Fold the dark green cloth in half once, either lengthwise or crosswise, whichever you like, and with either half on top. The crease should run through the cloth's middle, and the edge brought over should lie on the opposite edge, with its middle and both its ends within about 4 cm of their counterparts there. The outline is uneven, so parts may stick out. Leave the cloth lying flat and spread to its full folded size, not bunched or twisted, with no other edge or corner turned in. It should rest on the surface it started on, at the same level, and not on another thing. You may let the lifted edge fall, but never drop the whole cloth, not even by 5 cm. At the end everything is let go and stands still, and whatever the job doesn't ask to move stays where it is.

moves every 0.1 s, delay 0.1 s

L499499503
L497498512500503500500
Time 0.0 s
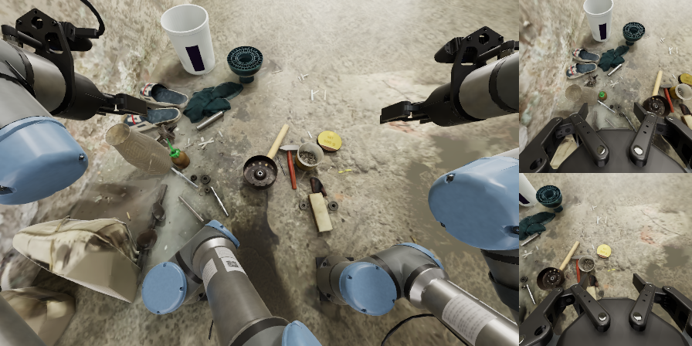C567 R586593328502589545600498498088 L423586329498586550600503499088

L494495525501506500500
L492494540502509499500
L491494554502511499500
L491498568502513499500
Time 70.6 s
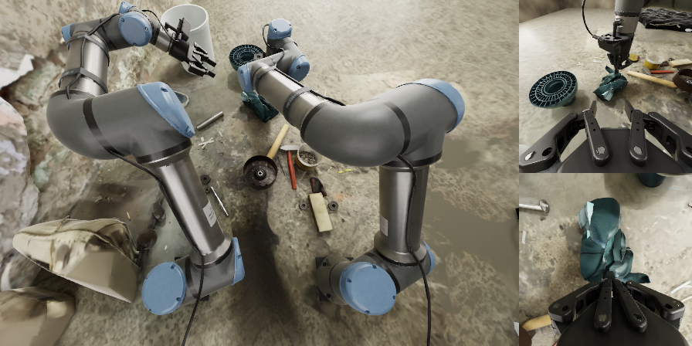C567 R512670419494600505567500574001 L454638429577564503503500400057

R495504491
R497506496
R499510499
R499511499
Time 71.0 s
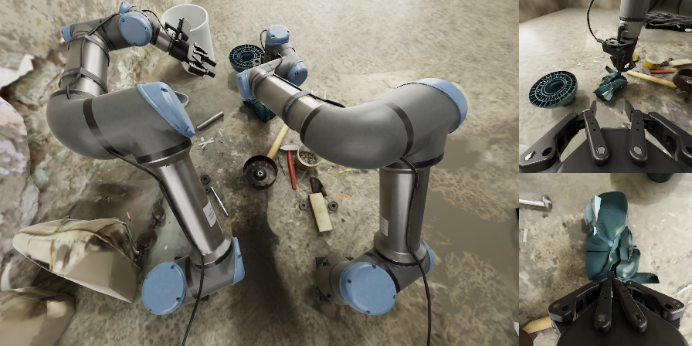C567 R511672416494600505567500574001 L454638429577564503503500400057

R501513501
R502513503
R503511503
R505507507
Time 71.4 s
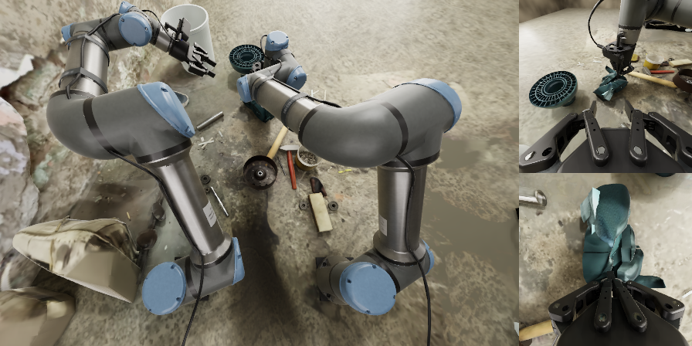C567 R511677416494600505567500574001 L454638429577564503503500400057

R507504510
R509504513
R509504513
R506503509
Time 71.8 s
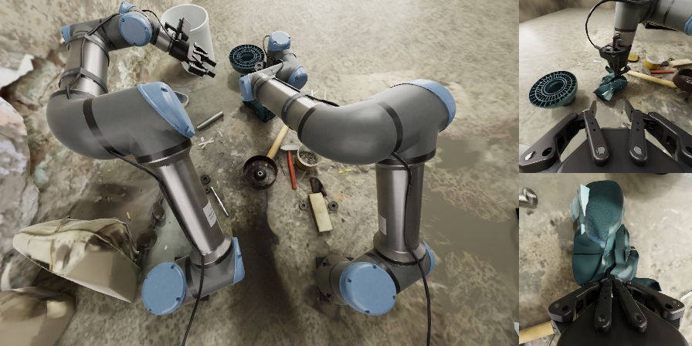C567 R513679420494600505567500574001 L454638429577564503503500400057

R506503509
R507504510
R507504510
R508504510
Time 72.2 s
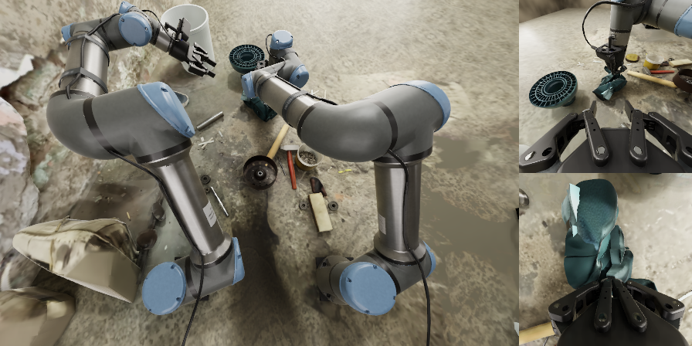C567 R515680423494600505567500574001 L454638429577564503503500400057

R508505510
R509506511
R509506509
R508506507
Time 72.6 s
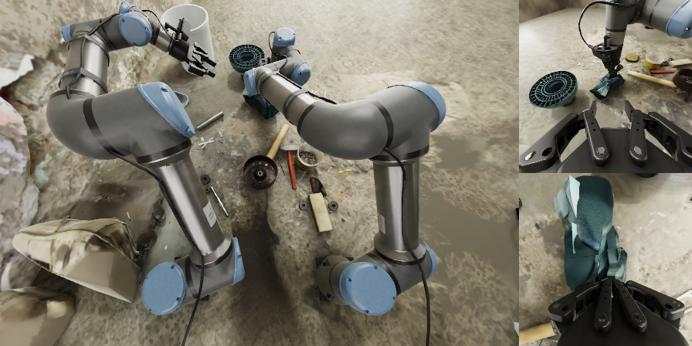C567 R517680427494600506567500574001 L454638429577564503503500400057

R508506507
R507506506
R507506505
R506505505
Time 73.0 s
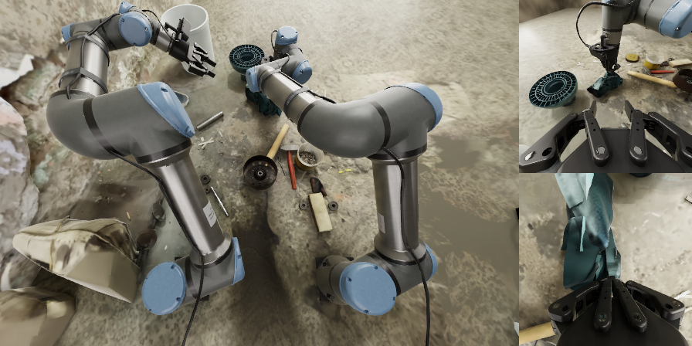C567 R520680430494600506567500574001 L454638429577564503503500400057

R505504504
R504504504
R504503504
R504503504
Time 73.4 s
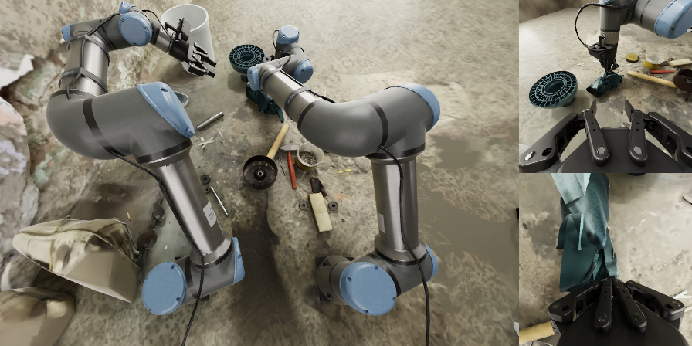C567 R521681432494600505567500574001 L454638429577564503503500400057

R503502503
R503502502
R502502502
R503501503
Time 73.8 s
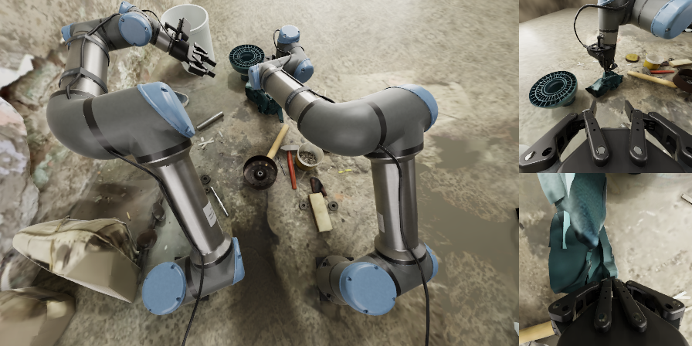C567 R522682433494600505567500574001 L454638429577564503503500400057

R502500503
R502500503
R502500502
R502500502
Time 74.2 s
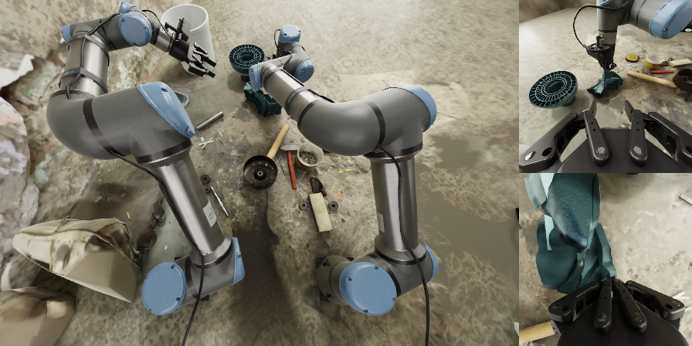C567 R523682434494600505567500574001 L454638429577564503503500400057

R502500502
R502500503
R502500503
R502500503
